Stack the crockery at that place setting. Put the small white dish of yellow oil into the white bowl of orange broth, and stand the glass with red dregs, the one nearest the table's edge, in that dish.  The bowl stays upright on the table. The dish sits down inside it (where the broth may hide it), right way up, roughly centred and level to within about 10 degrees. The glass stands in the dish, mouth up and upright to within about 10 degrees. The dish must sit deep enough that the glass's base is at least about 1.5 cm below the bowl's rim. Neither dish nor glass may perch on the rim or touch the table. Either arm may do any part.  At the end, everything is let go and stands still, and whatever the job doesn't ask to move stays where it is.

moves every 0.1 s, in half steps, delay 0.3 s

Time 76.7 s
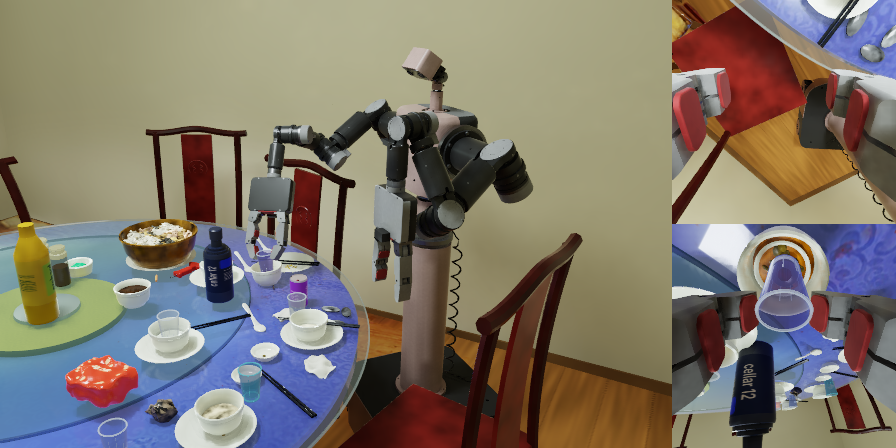C521 R447690691490586450593490465048e490620789 L539672598498600500464499593106e570619586

R500504500
R500504500
R498504499
R498504499
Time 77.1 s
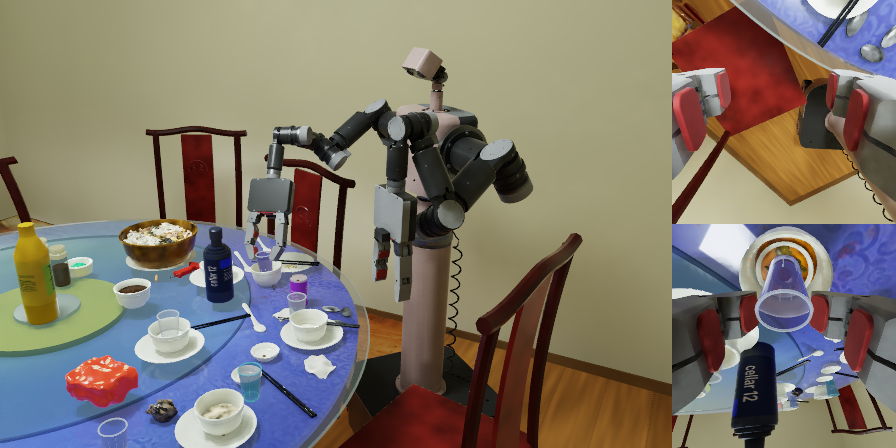C521 R446691692490586450593490465048e490620789 L539672598498600500464499593106e570619586

R500504500
R498504499
hold
R500504500
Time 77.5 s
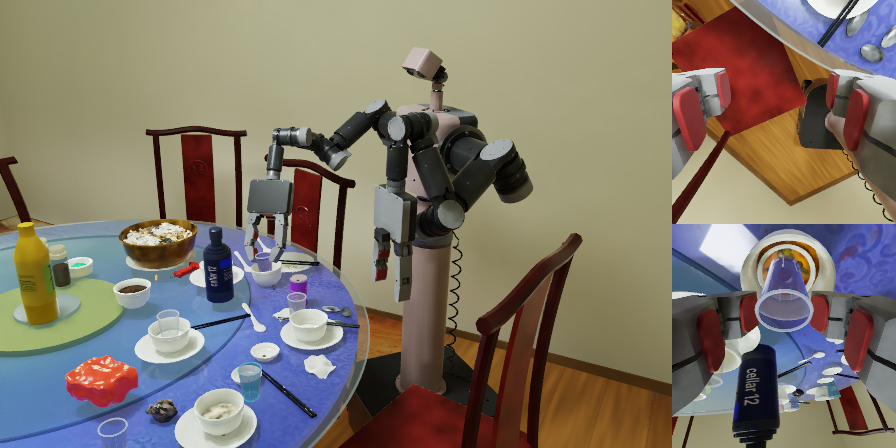C521 R446692692490586451593490464048e490620790 L539672598498600500464499593106e570619586

R500506500
R500506500
hold
hold
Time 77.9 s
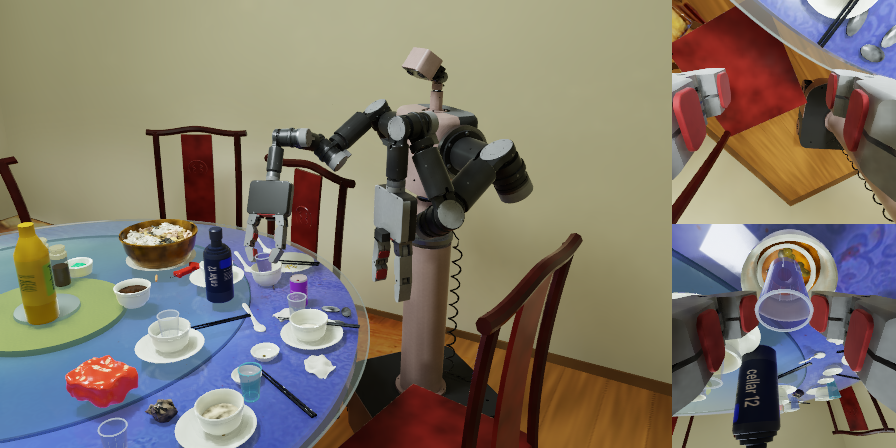C521 R446693692490586450593490464048e490620790 L539672598498600500464499593106e570619586

R500504500
R500506500
R500500500
R500500500
hold
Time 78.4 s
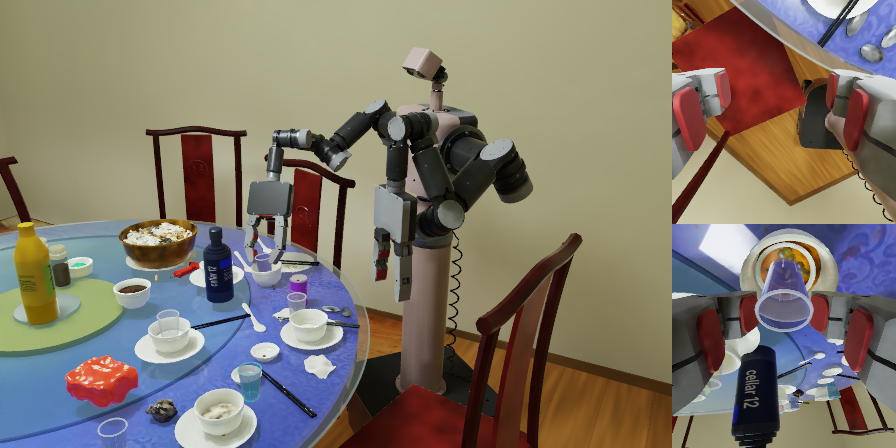C521 R446694691490586450593490465048e490621790 L539672598498600500464499593106e570619586

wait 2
R500500500500500500522
R500500500500500500522
R500500500500500500507
hold
R502486507
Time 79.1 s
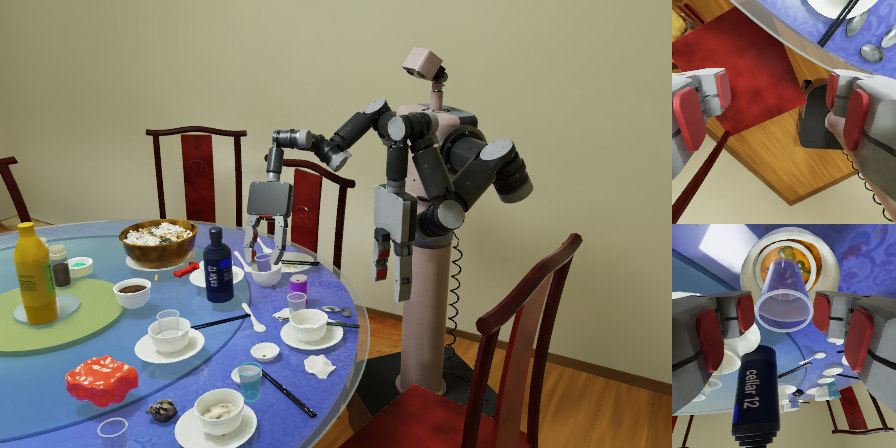C521 R445694691490586450593490465065e490621790 L539672598498600500464499593106e570619586

R504470514
R503458516
R501450520
R503436527
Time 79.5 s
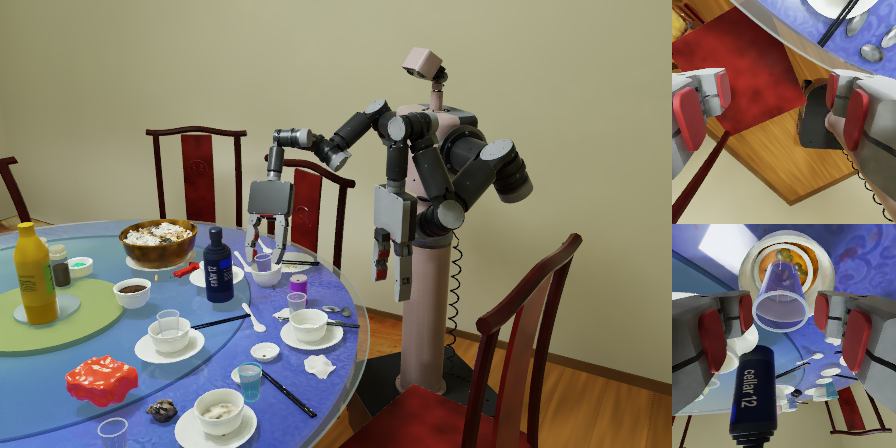C521 R446692692490586450593491466069e490621790 L539672598498600500464499593106e570619586

R504426531
R502442524
R500456517
R499478508
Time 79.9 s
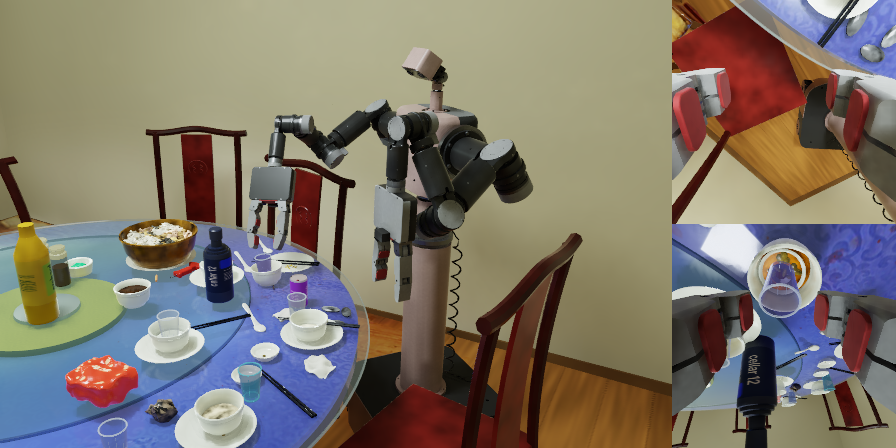C521 R448681697491586451593491466069e488618793 L539672598498600500464499593106e570619586

R499494502
hold
hold
hold
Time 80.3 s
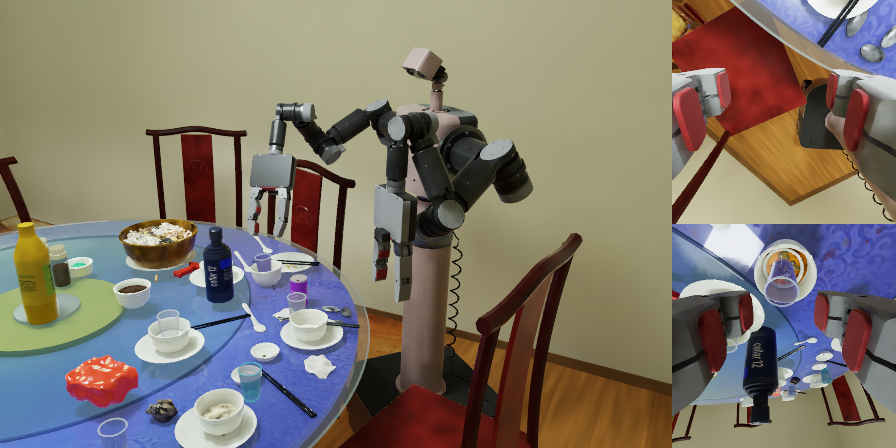C521 R448673700490586450593491466069e486614795 L539672598498600500464499593106e570619586

hold
hold
hold
hold
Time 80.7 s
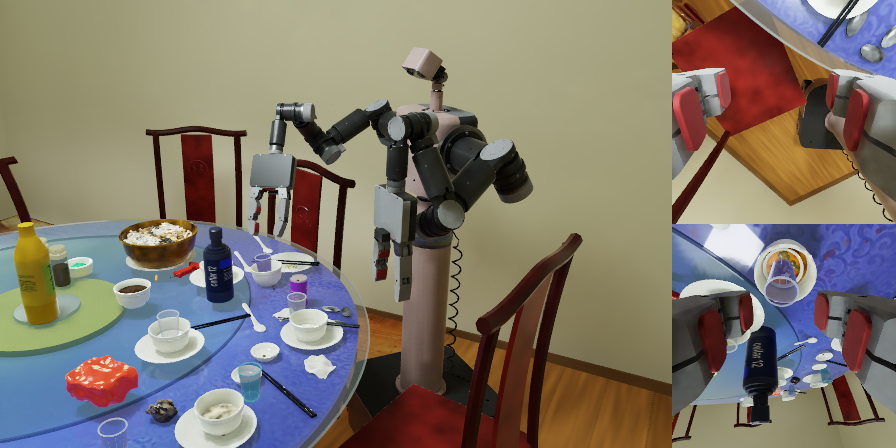C521 R448673700490586450593491466069e486614795 L539672598498600500464499593106e570619586

hold
hold
hold
hold
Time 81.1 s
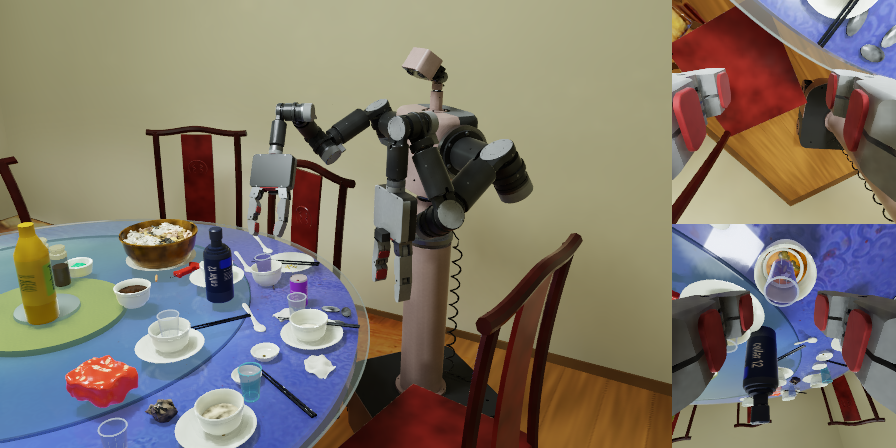C521 R448673700490586450593491466069e486614795 L539672598498600500464499593106e570619586

hold
hold
hold
hold
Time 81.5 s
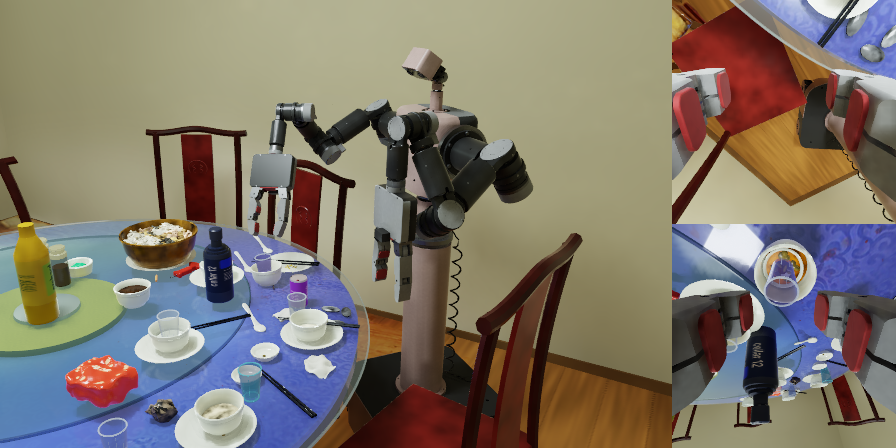C521 R448673700490586450593491466069e486614795 L539672598498600500464499593106e570619586

done
